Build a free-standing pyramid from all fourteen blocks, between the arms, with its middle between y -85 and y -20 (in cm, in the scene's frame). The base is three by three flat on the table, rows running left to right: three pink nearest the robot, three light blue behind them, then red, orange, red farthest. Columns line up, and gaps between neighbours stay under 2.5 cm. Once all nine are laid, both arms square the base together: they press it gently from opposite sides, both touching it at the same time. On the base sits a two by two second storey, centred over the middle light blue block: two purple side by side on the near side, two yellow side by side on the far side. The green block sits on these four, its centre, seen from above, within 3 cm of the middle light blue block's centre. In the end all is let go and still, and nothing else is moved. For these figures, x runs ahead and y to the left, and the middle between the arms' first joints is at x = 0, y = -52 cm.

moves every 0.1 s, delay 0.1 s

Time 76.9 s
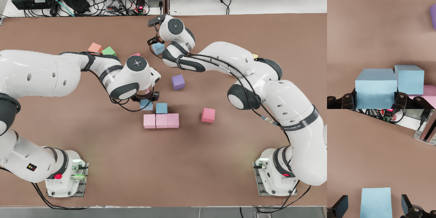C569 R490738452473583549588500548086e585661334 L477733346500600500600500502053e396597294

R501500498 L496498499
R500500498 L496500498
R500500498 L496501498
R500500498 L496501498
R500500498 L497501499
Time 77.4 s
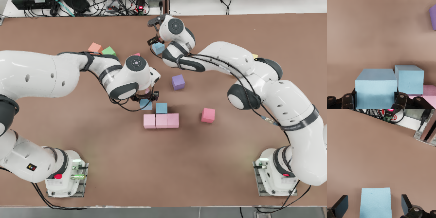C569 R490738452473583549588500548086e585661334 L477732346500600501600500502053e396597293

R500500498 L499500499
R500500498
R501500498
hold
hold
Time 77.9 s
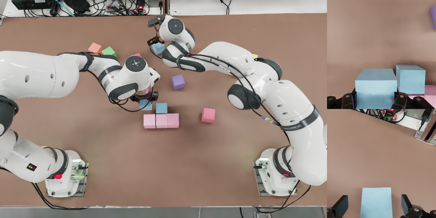C569 R490739451473583549587500548086e585661334 L476732346500600501600500502053e395596293

hold
hold
hold
hold
hold
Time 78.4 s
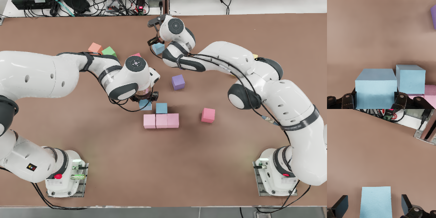C569 R490739451473583549588500548086e585660334 L476732346500600501600500502053e395596293

hold
hold
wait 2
R498506502 L501505501
R496512504 L502510502
R496525504 L502524501
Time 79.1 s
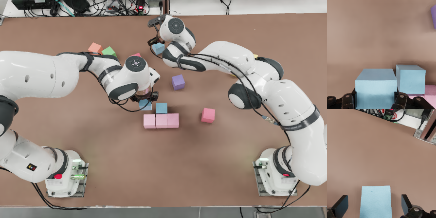C569 R490739451473583548588500548086e585660334 L476732346500600501600500502053e396597293

R496537504 L503538500
R495540506 L505549499
R494538507 L508555498
R494527507503500502500 L510551496
R495518506503500503500 L511545496
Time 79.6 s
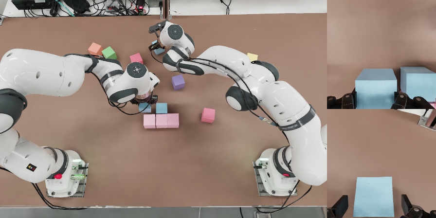C569 R491750450475585547587499549086e584666335 L475742345498600502600502501053e398599298

R495509506503500502500 L510534496
R496503506502500502500 L508525497
R496500506 L508516499
R496500506 L507512501
R496500506 L507510502
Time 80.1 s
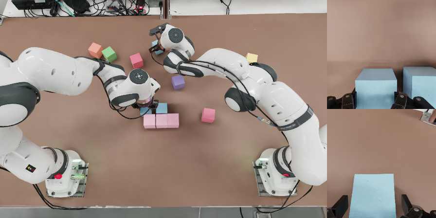C569 R491753450473584547587500549086e584669335 L475750343498600500600502501053e402602303

R496501505 L507510502
R496501505 L507510502
R496501505 L507510502
R496499504 L506510501
R497498503 L504508500
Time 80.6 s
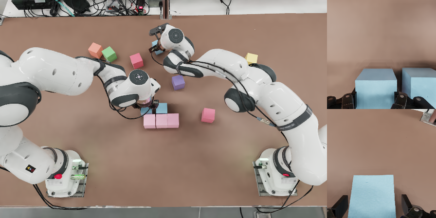C569 R490754451473583548587500549086e585671335 L476751344499600501600501502053e402603304

R498497502 L503505501
R499498500 L503501502
L503498502
L502498502
R502500499
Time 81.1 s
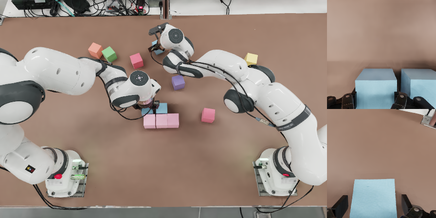C569 R489753452472583549587501549086e585673335 L477753344500600501600500502053e403604305

R501500499
R501500499
R502500499
R502500499
R502500499
R502500499
R501500499
R501500499
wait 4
R501499499500501500460 L500499500500500500514
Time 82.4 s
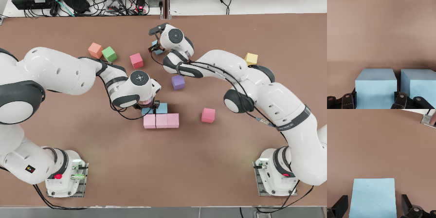C569 R490754451472583549587500549086e585673335 L477753344500600501600500502053e403604305

R501499499500501500460 L500499500500500500514
R501499499500501500460 L500499500500500500514
R501499499500501500460 L500499500500500500509
R500500499500500500460
R500501499500500500460
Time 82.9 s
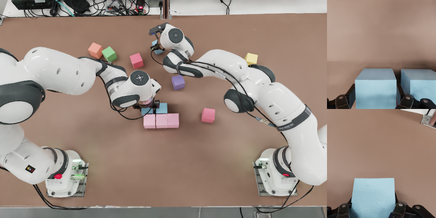C569 R490753451472583549587500549055e585673335 L477753344500600501600500502067e403604305

R500500500501500500460
R499500500501500500460
hold
hold
hold
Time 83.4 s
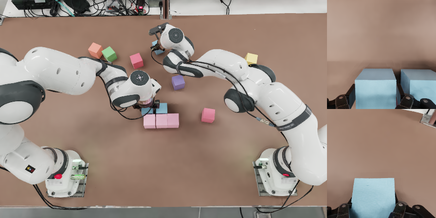C569 R490754451473583548587500549055e585672335 L477753344499600501600501502067e403604305

hold
R502495494500501500490 L498493498
R505490488 L496487497
R509477474500504500490 L496470497
R514464462499505499490 L496454498
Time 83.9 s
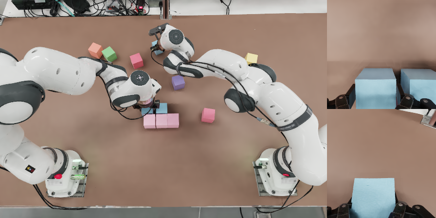C569 R490753451472582549587501549055e584670335 L477753344499600501600501502067e403604305

R519451445499507498490 L493446503499499499500
R524443431498509497490 L489444509500499499500
R527443420498510497490 L478455522500495499500
R530448413498510497490 L469467533500491499500
R531459410498509497490 L457482546499487499520
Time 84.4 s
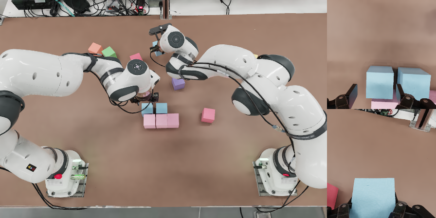C569 R493735433476581553592502538055e581639321 L475735347498600502600501507067e397598296

R530469410498508497490 L448493556498484498520
R528481412499508498490 L443498562498481498518
R525489414500508498490 L442499564498480498505
R522496416500507498490 L445499563498480498500
R520499418501507498490 L448500563498480497500
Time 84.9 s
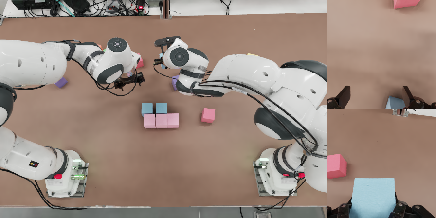C569 R503724403485583554597501524055e585615297 L454732370497600502595502531087e391597297

R518501420501507498490 L451502563497480497500
R518502422501507498490 L452505565497480497500
R517504424501507498490 L452507566497479497500
R516505426502506498490 L453508568498479497500
R513505434502505498490 L453509568498478497500
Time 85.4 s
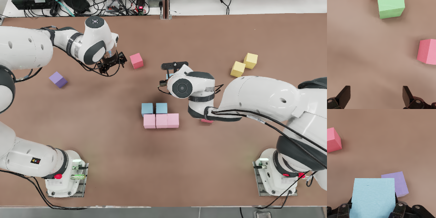C569 R512729372493584554599501510055e590607280 L432730394497600502584501555087e387599304

R510504442502504498490 L454509569498477497500
R506501455503503499490 L454509569498477497500
R503498465503502499490 L453509570498477497500
R499494478504500499490 L454512570498478497500
R495491487504499499490 L455515570498478497500
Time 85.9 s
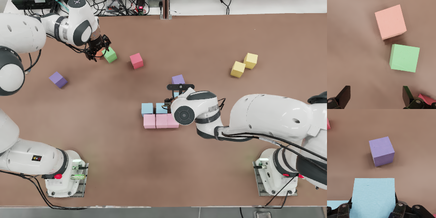C569 R519735350499584554600500501055e594603271 L411731418497600501565501576087e383606317

R492488496504498500490 L461520563499481497500
R490486501504497500490 L467524557499483497500
R489485504504497500490 L476525546499486497500
R488484504504496499490 L483524537499489497500
R487484503504496499490 L492519526499493497500
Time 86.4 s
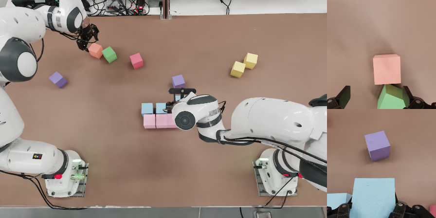C569 R520736348500584554600500499055e595603270 L395735437497600500548501588087e381615330

R487485503504496499490 L498514517499495497500
R487486503503497500490 L501509510500497497500
R489489503502498500490 L502505506500498497500
R493494503 L502504504500498497500
R497498502 L502504504500498497500
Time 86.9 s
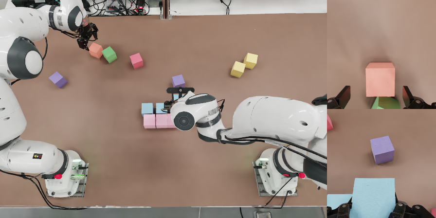C569 R518733348499583556600500502055e596602270 L392739442497600500544501590087e381621335

L502504503500498497500
R500503500 L500504503
R500503500 L500504503
R500503500 L500503503
R500503500 L500502502
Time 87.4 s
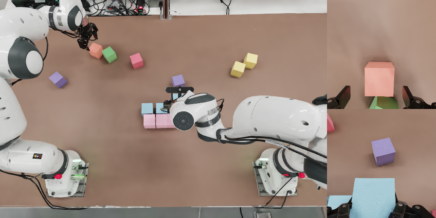C569 R517732348499583556600500502055e596602270 L393740443499600499541501591087e381621335

R500503500
R500502501
R500502501
R501502502
R500502502
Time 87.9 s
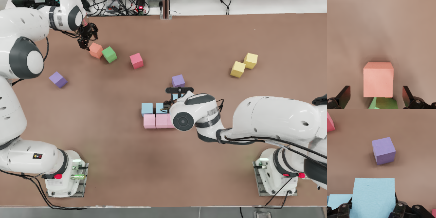C569 R517732348499583556600500502055e596602270 L393740443500600499541501591087e381622335

R500502502
R500502501
hold
hold
hold
